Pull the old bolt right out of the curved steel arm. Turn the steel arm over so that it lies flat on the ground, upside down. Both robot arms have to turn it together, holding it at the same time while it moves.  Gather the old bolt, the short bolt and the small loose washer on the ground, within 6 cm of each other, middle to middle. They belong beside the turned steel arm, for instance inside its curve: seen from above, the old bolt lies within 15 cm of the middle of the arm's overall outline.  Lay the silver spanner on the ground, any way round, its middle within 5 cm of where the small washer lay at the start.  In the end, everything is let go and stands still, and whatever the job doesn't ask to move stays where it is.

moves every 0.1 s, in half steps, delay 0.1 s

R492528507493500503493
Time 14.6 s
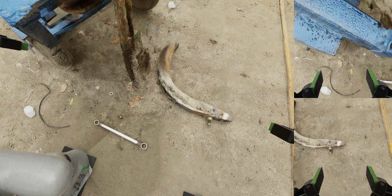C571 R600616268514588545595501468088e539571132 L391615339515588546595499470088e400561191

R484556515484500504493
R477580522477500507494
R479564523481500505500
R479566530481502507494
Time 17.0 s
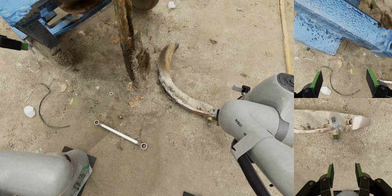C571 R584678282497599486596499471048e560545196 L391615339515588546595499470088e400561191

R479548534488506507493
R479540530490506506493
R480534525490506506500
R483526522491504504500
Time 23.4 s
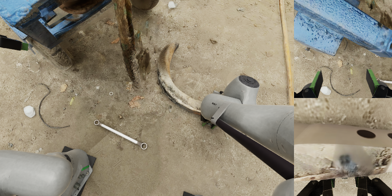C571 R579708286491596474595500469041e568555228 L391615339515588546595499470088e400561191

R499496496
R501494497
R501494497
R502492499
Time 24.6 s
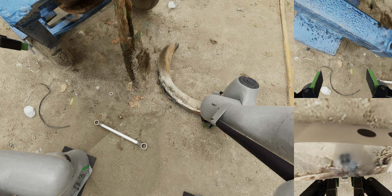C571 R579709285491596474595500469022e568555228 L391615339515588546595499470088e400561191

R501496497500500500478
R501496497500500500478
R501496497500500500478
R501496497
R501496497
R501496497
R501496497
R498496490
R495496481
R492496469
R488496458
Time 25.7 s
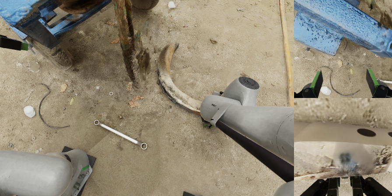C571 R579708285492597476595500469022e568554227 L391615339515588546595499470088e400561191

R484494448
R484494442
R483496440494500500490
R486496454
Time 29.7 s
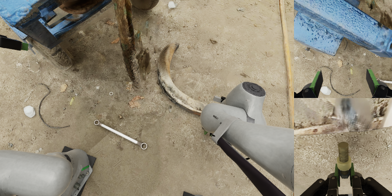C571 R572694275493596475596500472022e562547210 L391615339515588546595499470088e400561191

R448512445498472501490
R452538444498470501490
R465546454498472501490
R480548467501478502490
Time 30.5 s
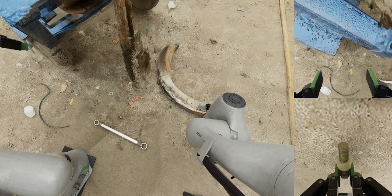C571 R563702266496596474599500485022e560547209 L391615339515588546595499470088e400561191

R504536494498488501490
R505532496500488500490
R507532495500490500490
R507526495499490498490
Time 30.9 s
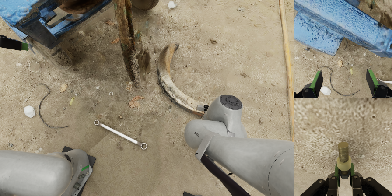C571 R562705266496596474599500486022e560548213 L391615339515588546595499470088e400561191

R507524495497490499490
R509522494497490499490
R509518496499490498490
R510516498499490498490
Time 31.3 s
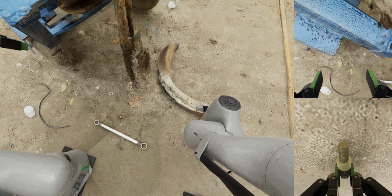C571 R562706266496596473599501486022e561548214 L391615339515588546595499470088e400561191

R510514498499490498490
R510514498499490498490
R510514498499490498490
R510514498499490498490
R509514496499490498490
R509514496499490498490
R507512497498492501490
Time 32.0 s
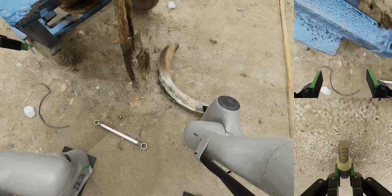C571 R562707266497596474599500487022e561548215 L391615339515588546595499470088e400561191

R507510497498494501490
R507508497
R506508500
R506508500
R506508500
R506508500
R506508500
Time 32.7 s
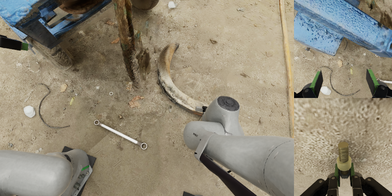C571 R562707266496596473599500488022e561548215 L391615339515588546595499470088e400561191

R506506500
R507504502
R507502502
R508500503
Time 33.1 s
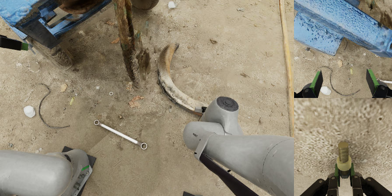C571 R562708265497596473599500489022e561549216 L391615339515588546595499470088e400561191

R508500503
R508500503
R508500503
R507500502
R507500502
R504500500
R504500500500500500515
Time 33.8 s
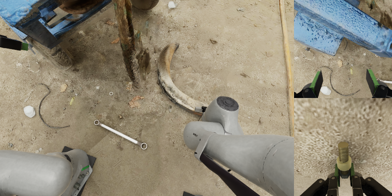C571 R563708266497596473599500490022e561549216 L391615339515588546595499470088e400561191

R504500500500500500515
R504500500500500500515
R504500500500500500510
hold
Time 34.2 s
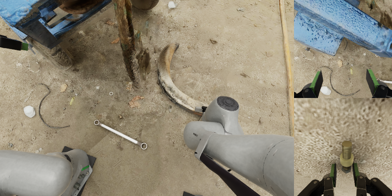C571 R563708266497596473599500490037e561549216 L391615339515588546595499470088e400561191

hold
hold
hold
hold
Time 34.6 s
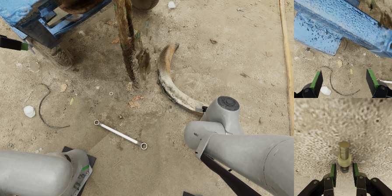C571 R563708266497596473600500490037e561548215 L391615339515588546595499470088e400561191

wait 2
R488472503502496499500
R479442506503492501500
R452432515505482502500
R428426520508474503500
R430440515506478504500
R419454513506476504500
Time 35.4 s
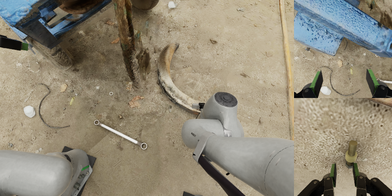C571 R558701270500597475600501501037e559547211 L391615339515588546595499470088e400561191

R411468514505472507500
R407476515506472509500
R400478518506470510500
R395480522506468510500
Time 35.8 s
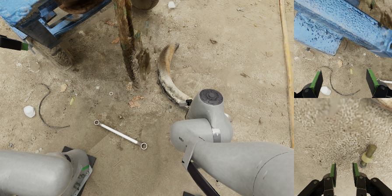C571 R547699273502598479598502518037e556547209 L391615339515588546595499470088e400561191

R399482523508470510500
R396484526508470510500
R394488527507470512500
R400492524507470512500
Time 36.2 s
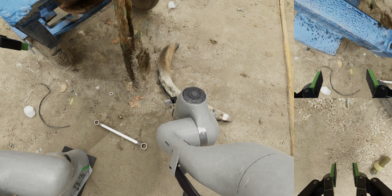C571 R533696278503599484593503537037e553547209 L391615339515588546595499470088e400561191

R396494526505470513500
R393494527504468511500
R396496526504470511500
R393494527506470510500
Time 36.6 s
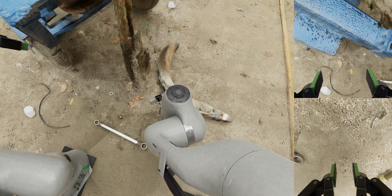C571 R522695282502599488586505551037e551548211 L391615339515588546595499470088e400561191

R393496527506468510500
R400496524506468509500
R401496526506466509500
R400494529507466508500
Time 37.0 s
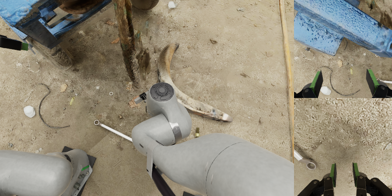C571 R509694286500600492576506565037e549549215 L391615339515588546595499470088e400561191

R405494527507468506500
R401494528507466506500
R397496528507464506500
R401496526507466506500
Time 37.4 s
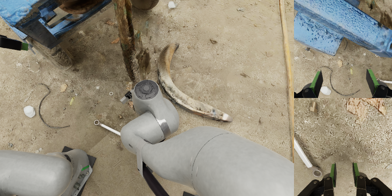C571 R496693291498600496563504578037e547551219 L391615339515588546595499470088e400561191

R399496527507466508500
R397496528507464508500
R403496526507466508500
R400498529507466506500
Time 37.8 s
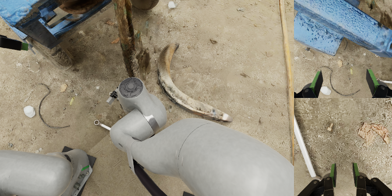C571 R484692295496600500547502588037e544554224 L391615339515588546595499470088e400561191

R397498532507466506500
R404500529504470505500
R410508538501470502500
R414516549499470498500
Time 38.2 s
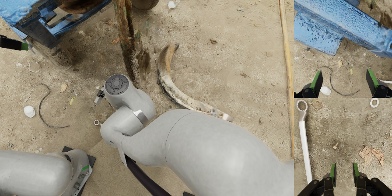C571 R472692301494600503532499595037e541558230 L391615339515588546595499470088e400561191

R429516543499476496500
R433524552497478493500
R440530560496478491500
R446528558496482491500
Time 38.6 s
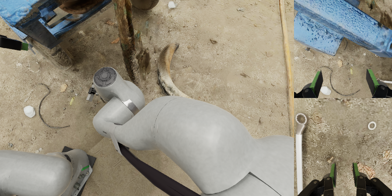C571 R465695309496600503520498598037e537564238 L391615339515588546595499470088e400561191

R443532563496482489500
R444532565496482489500
R446528558496482489500
R447526551496486491500
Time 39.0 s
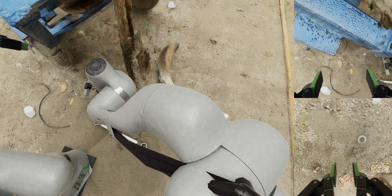C571 R460700319501600501511499599037e533574246 L391615339515588546595499470088e400561191

R452524543497488493500
R457520532498490494500
R461514526498492494500
R467506513497494497500
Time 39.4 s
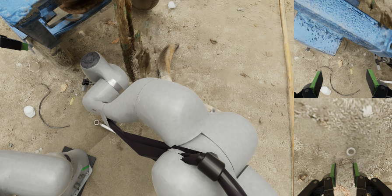C571 R456704326504600501506499600037e529582251 L391615339515588546595499470088e400561191

R469504508
R472502505
R474504504
R473504502
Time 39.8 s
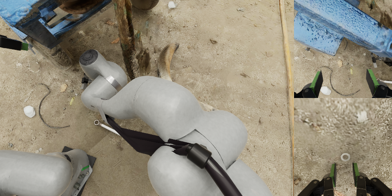C571 R455706329504600500505500600037e527586253 L391615339515588546595499470088e400561191

R473506502
R473506502
R473502498
R476498494
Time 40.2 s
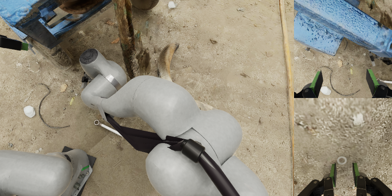C571 R454708331504600500505500600037e526588254 L391615339515588546595499470088e400561191

R477494492
R479492489
R480492488
R480492488
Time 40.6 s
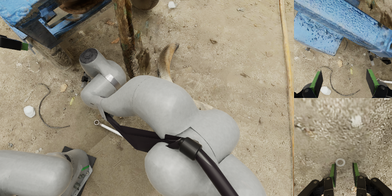C571 R454708332504600500505500600037e526589254 L391615339515588546595499470088e400561191

R481492486
R483494490
R486496491
R488496492
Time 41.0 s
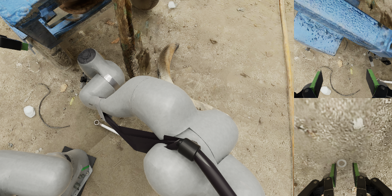C571 R453707331504600500504500600037e525589254 L391615339515588546595499470088e400561191

R488496492
R488496492
R489496494
R491498495
R497498497
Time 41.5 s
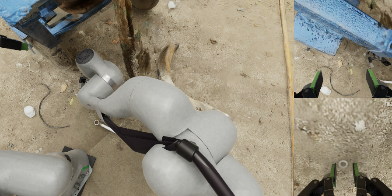C571 R451707330505600500503500600037e525589254 L391615339515588546595499470088e400561191

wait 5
R497502499
R496502500
R496506500
R496510500
R496514500
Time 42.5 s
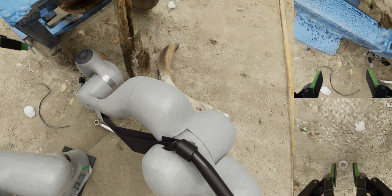C571 R451707330505600500503500600037e524590254 L391615339515588546595499470088e400561191

R496514500
R496514500
R496514500
R494512502
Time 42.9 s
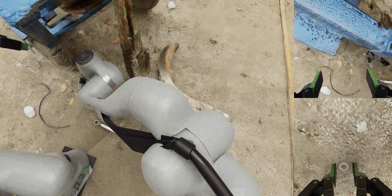C571 R451709330505600499503501600037e524591254 L391615339515588546595499470088e400561191

R494512502
R494514502
R496516501
R496516501503502501492
R496518501503502501492
R496518501503502501487
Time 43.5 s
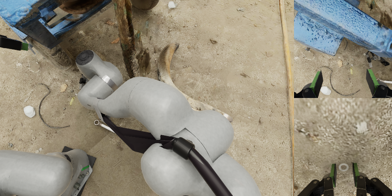C571 R451709330505600499503500600029e524591254 L391615339515588546595499470088e400561191

R495520498500502500494
R495520498500502500488
R496522495500500500493
R496522495500500500477
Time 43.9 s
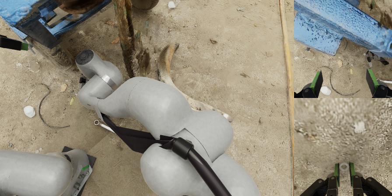C571 R451709331505600500503500600020e524591254 L391615339515588546595499470088e400561191

R496522495500502500481
R496522495500502500481
R496522495500502500481
R496522495
R496522495
R496522495
R496522495
R496522495
R496522495
R496522495
R496522495
R496522495
R496522495
R496522495
R496522495
R496522495
R505500481
R515478466
R528460446
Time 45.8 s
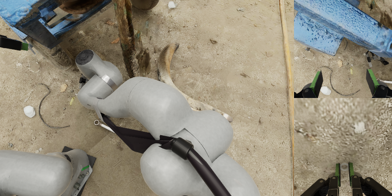C571 R451709331505600500503500600020e524589253 L391615339515588546595499470088e400561191

R542442427
R553434412
R562434402
R563446404500504506490
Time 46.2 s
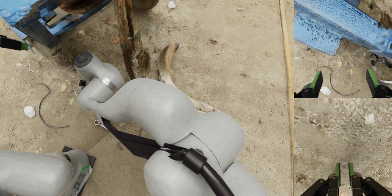C571 R456702323507600500502500600020e527581250 L391615339515588546595499470088e400561191

R564454400498504507490
R565460397498504507490
R565464397498506507490
R567464398500506504490
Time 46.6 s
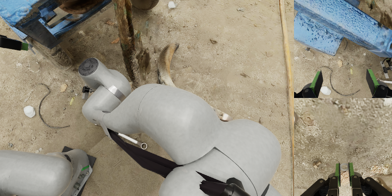C571 R463697313506600500502500600020e533570242 L391615339515588546595499470088e400561191

R572462399500506504490
R569464404500506506490
R579466413502506506490
R589472422502504506490
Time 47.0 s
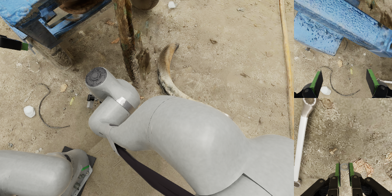C571 R471693302506600499504501600020e538561234 L391615339515588546595499470088e400561191

R593476431
R599482441501504504490
R605486450
R607488456
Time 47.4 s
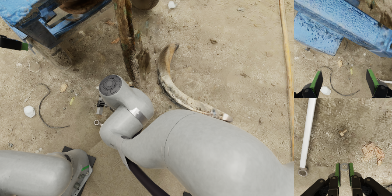C571 R484692295506600499505501600020e543555226 L391615339515588546595499470088e400561191

R585490464
R586490466502504506490
R587490465504504505490
R598492466503504503490
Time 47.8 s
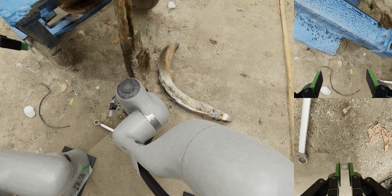C571 R496692292505600498507502600020e546551220 L391615339515588546595499470088e400561191

R585492471
R590490471503504503490
R591490470504504505490
R602492468506504504490
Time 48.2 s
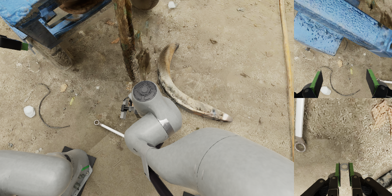C571 R508692290505600497508502600020e549549215 L391615339515588546595499470088e400561191

R588492472505504502490
R589492469505504502490
R591490468505504502490
R600492469505504502490
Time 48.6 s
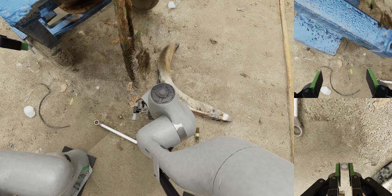C571 R520692288505600497510503600020e551547211 L391615339515588546595499470088e400561191

R586492473505504502490
R588492472507504502490
R589492469507504502490
R599492467505504502490
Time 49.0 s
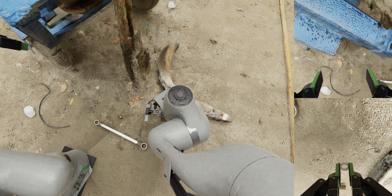C571 R534692286506600497511502599020e553546206 L391615339515588546595499470088e400561191

R583492470505504502490
R583496471506504504490
R585502471508504503490
R581506470507504502490
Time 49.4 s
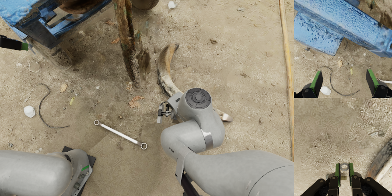C571 R544692284506600497512502599020e555546204 L391615339515588546595499470088e400561191

R574524471505504502490
R563536473504502500490
R545536478
R529544482
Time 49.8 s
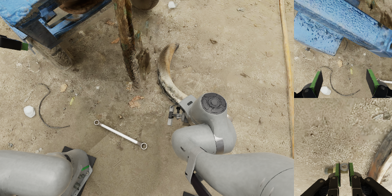C571 R553696282505600497515502599020e557546206 L391615339515588546595499470088e400561191

R518548486
R513548489
R511546489
R509538490
